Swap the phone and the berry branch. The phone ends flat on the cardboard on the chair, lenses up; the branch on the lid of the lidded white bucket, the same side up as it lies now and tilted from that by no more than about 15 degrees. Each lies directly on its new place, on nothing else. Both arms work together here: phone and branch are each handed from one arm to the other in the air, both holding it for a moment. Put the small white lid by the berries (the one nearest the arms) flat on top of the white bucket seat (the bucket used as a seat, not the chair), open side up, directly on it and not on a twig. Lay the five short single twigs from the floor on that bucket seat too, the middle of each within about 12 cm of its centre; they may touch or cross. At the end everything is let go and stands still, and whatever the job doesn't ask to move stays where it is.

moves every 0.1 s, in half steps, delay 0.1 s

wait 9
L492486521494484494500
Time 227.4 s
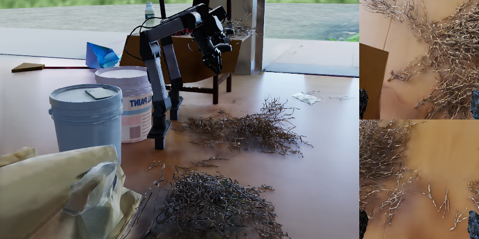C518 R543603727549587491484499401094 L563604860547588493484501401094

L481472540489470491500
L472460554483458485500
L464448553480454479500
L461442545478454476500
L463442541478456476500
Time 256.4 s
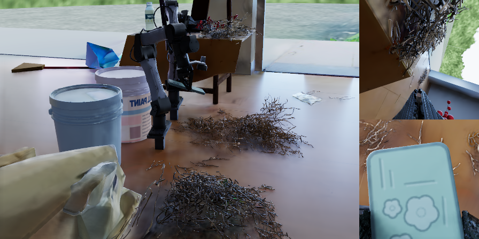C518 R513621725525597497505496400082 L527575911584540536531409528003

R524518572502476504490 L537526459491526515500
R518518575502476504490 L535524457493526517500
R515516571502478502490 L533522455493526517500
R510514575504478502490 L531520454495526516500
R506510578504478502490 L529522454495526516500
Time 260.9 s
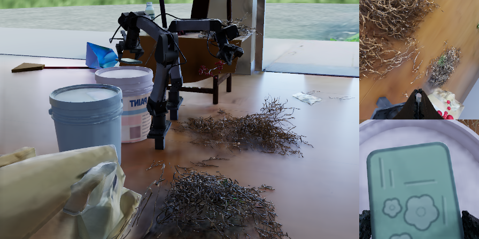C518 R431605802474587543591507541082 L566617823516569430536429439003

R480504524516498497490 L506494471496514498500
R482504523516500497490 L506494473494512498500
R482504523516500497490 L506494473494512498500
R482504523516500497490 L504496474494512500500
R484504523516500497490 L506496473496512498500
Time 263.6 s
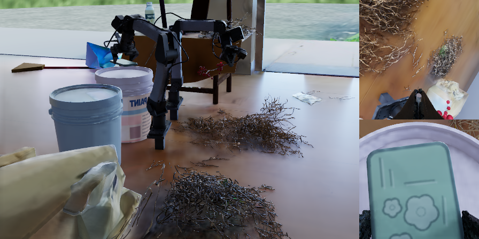C518 R424607803474584547589501547082 L568618816508567426529428437003

R446550476500476494490 L512528447502522498500
R440556481499476492490 L510528451500522496500
R457546493502484496490 L508512473499514492500
R472542504504492498490 L507500487499508490500
R485538509 L504494494499506492500
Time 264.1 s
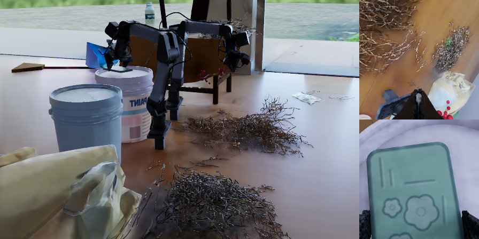C518 R417615799471586543583500556082 L569623810501568427525429434003

R491530509 L502494494499504492500
R492516507 L500496496500504494500
R494510506 L498500496500504496500
R496508504
R498510504
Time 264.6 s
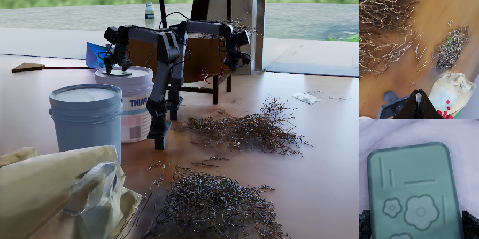C518 R416619800471585543583499556082 L570622809501568426522428434003

R498508504
R498508502
R498508502502498498514
R498508502502498498514
R498508502502498498512
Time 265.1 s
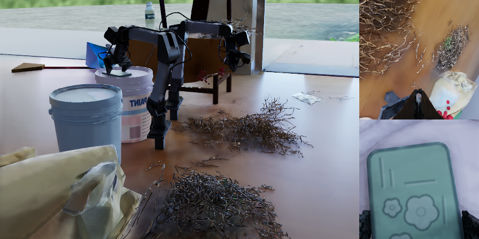C518 R416619800470584545583500556093 L570622809501568426521428434003

R502510498
R506512496498498494500
R504510496498498494500
R504484498
R504460498
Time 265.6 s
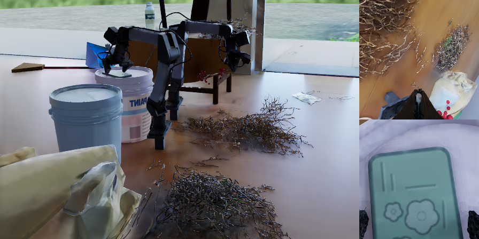C518 R416619800470584545582499557094 L570622809501568426521428434003

R504450498
R504452498
R510480495493500492500
R510498493491500491500
R508506495493502492500
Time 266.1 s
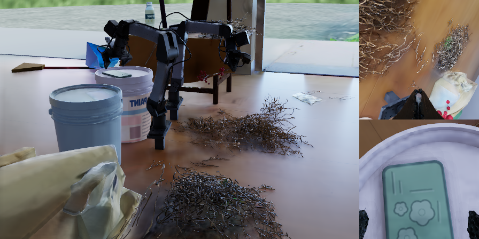C518 R415611800469583546582499558094 L570622809501568426521428434003

R506504498494502494500
R531488506494506494500
R557476514492512495500
R578466520492516495500
R561476511492510497500
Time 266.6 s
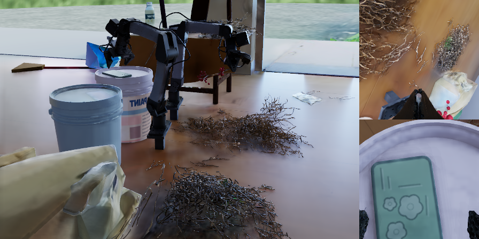C518 R422609804474584547585497552094 L569622809501568426521428434003

R562484499490508499500
R572488494488508501500
R588482497490512503500
R570480493492508505500
R565482487494506504500
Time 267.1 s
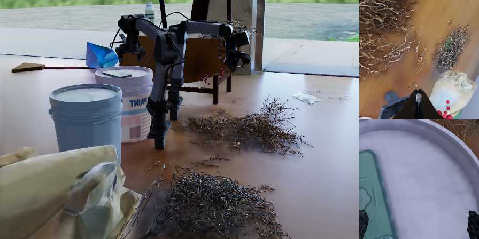C518 R437607808482586547591496542094 L569622809501568426521428434003

R567486487494508504500
R582486492494514504500
R563488487494508504500
R559490485494508504488
R563492487496508504488
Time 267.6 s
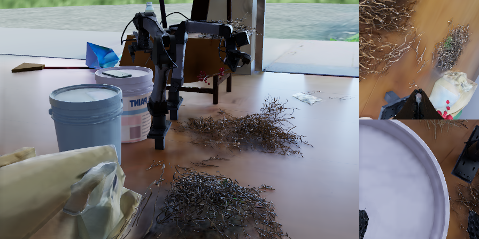C518 R454605809489587548595495531086 L569622809501568426521428434003

R577490488498514504493
R557490486500510506500
R553492482500508506487
R557496482498510504487
R573500480498516504493
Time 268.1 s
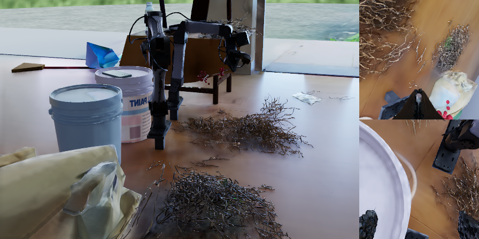C518 R471604809498586551599493515070 L569622809501568426521428434003

R551502480498510504500
R548504476498510506486
R550508472498512506486
R566510467498518506493
R544512473498510506500
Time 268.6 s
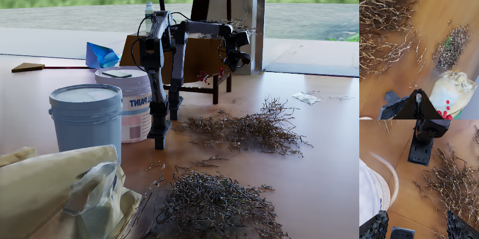C518 R487603805509585551600491498056 L569622809501568426521428434003

R540512469500510506487
R543514465500512506487
R557514460502518506493
R538510471502510506500
R534512469504508506487
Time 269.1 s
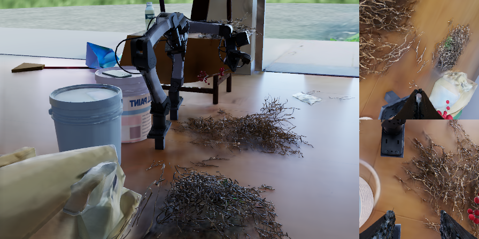C518 R500605798518585549598489483044 L569622809501568426521428434003

R538512467504510506487
R553514456506518506492
R536508471506510506500
R532506469508508505500
R536504467508508505500
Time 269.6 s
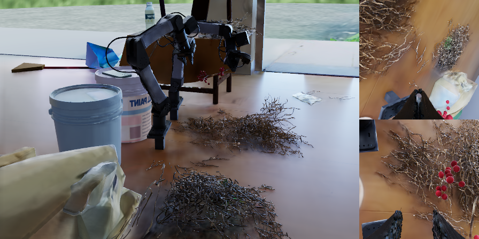C518 R512606788527585545594487468031 L569622809501568426521428434003

R545506458508514505500
R532508471509508507500
R525512480511504509500
R519514487511502509500
R519516487511502509500
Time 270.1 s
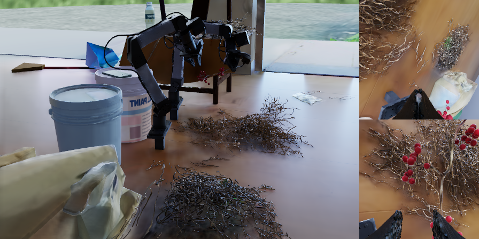C518 R521607779533585542589486458031 L569622809501568426521428434003

R515516493511502509500
R514514497513500507500
R512510501513500507500
R512508503512500505500
R514506505512500505500
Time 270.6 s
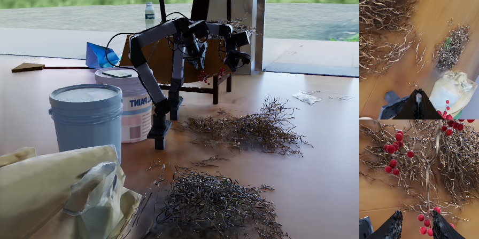C518 R524609775533585541588488454031 L569622809501568426521428434003

R514506505512502505500
R514508505512502505500
R511506507512500505500
R507504510512498505500
R505502514512498503500
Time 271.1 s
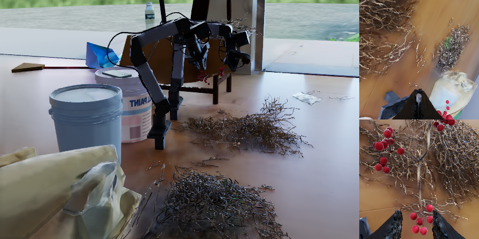C518 R525610774534585540587488452031 L569622809501568426521428434003

R503502514512498503500
R501502514512498505500
R501502514512498505500
R501502512510498503500
R501502510508498503500
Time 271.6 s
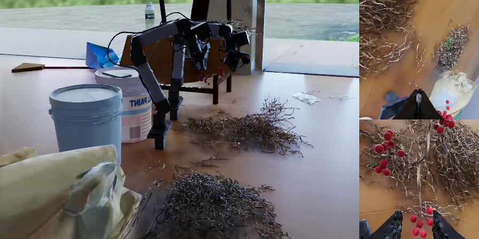C518 R526610775533584543587490452031 L569622809501568426521428434003

R500500506
hold
hold
hold
hold
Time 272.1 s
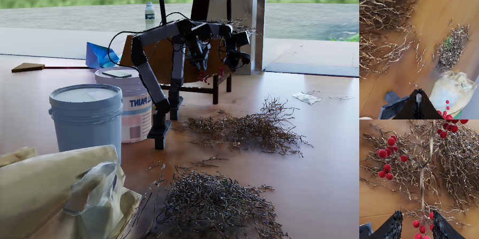C518 R526610775532583546588493453031 L569622809501568426521428434003

hold
R511514511500498500500
R522530522502498502500
R526542530
R527542532
R524530526502500498500
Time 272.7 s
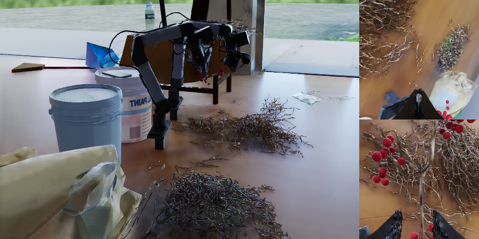C518 R529617779529583547589495455031 L569622809501568426521428434003

R522524520
R519522517
R515518513
R513516511
R511514509
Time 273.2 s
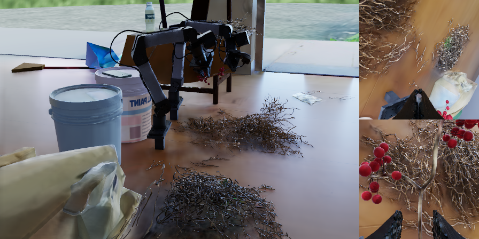C518 R531620782530582549589494455031 L569622809501568426521428434003

R509514507
R506514506
R508516503496506500500
R506516504496504500500
R506514504496504500500
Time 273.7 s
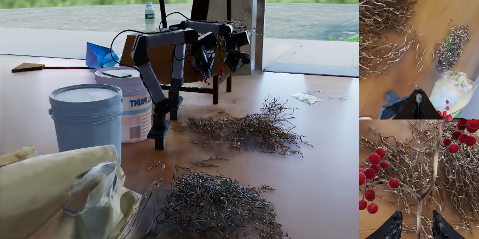C518 R532622783529582549589495455031 L569622809501568426521428434003

R506510502496504500500
R504508500496504500500
R502508498494504500495
R502506498494504500495
R502506498494504500492
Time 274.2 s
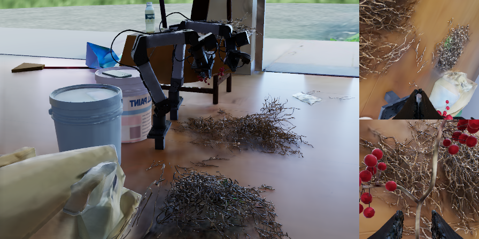C518 R532623784530582549589494455026 L569622809501568426521428434003

R502506498496504500492
R502504498498504500492
R500502498498502500492
R500500500500500500492
R500498500500500500494
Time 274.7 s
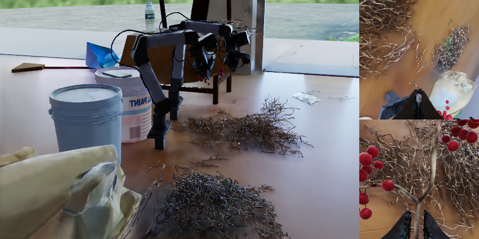C518 R533624783530583547588494454011 L569622809501568426521428434003

R500498500500500500495
R500498500500500500495
hold
hold
hold
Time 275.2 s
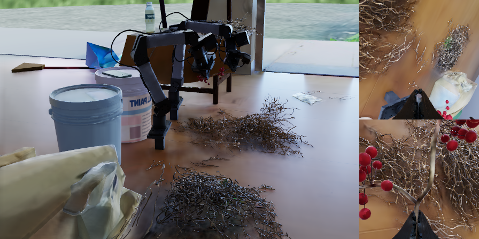C518 R533624783531583547588494453003 L569622809501568426521428434003

hold
R498498502500498500506
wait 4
L500500500500500500538
L500500500500500500538
L500500500500500500523
hold
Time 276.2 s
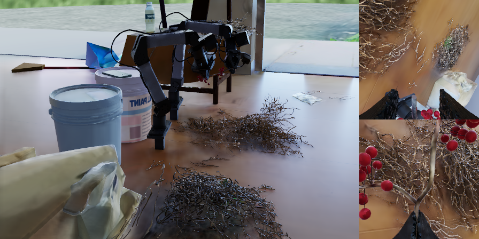C518 R533624784530583547588494454002 L569622809501568426521428434040

hold
R500496498
R500496498 L500482520
L499466540
R498490470500514500500 L496454556502500496500
R495484440500530502500 L497452568506498494500
R493482436500532502500 L490470555506498498500
R488476427500536500500 L482478556512498497500
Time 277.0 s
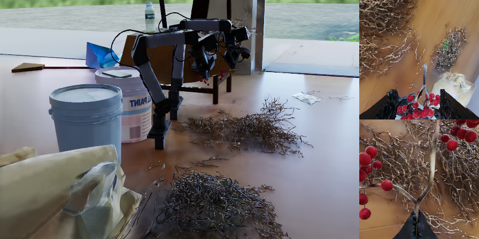C518 R533623778533584544584495446003 L570615817505568427521427434040

R484474423500540500500 L479480564516496495500
R487482433500536502500 L483478560515494493500
R485482431500538504500 L483480567521492488500
R482482425500542504500 L481486572525490488500
R485484437500538504500 L487492561523492490500
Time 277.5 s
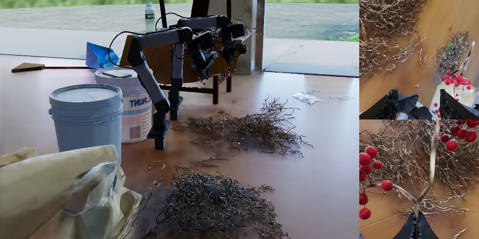C518 R532619764542584535569496428003 L567612826510571430521430432040

R481482435500538502500 L487496565525490490507
R479480429500542504500 L485498569527490490507
R481484437498538502500 L489502561525490492500
R477484436498538502500 L485502567525490492505
R473486430498542504500 L481506572527488492505
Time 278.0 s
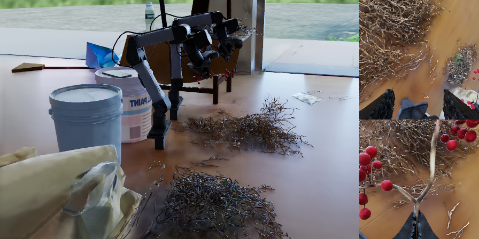C518 R530615750549584524549496413003 L565609836521576439521436426049

R477488440500536504500 L485510563524490496500
R473488438498538502500 L481510568526488496500
R469490434498542504500 L479512572526488496500
R474492444498534504500 L485514561524490498500
R469490442498538502500 L481512566526490496508
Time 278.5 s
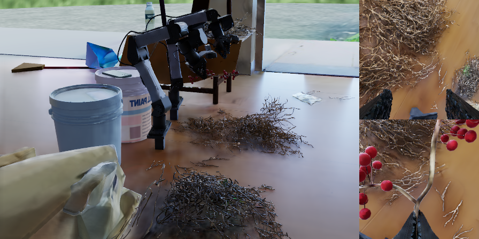C518 R527613738552585511527496404003 L563608846530580448523441423051

R463494437498542504500 L479510570526488494508
R454494421498552504500 L477510586530484494500
R450494422498554504500 L475506590529484492500
R444494428498554504500 L477504588531484492500
R440496430500554504500 L475506588532484494500
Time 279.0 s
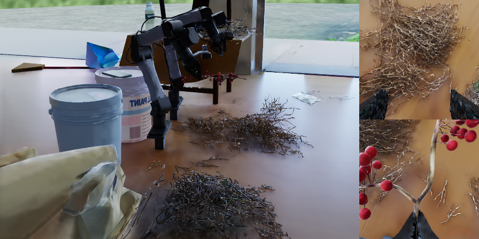C518 R519611722552585494494496400003 L559606859542582462527449419058

R437496435498554504500 L475504588532486496500
R433496437498554504500 L475500590534486495500
R429496443498554504500 L473498590534486497500
R426494446498556502500 L471494589534486497500
R424492450496556502500 L467488589536486497500
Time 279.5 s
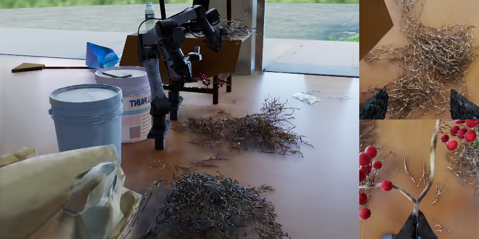C518 R508610710546586477463495407003 L556605872550584477532457415058

R422490454496556502500 L467484589536486497500
R419484460494554500500 L465480589536484497500
R415480464494556500500 L465476589536484497500
R413478471492556501500 L462476585536484497500
R416478476492554501500 L462476583536484495500
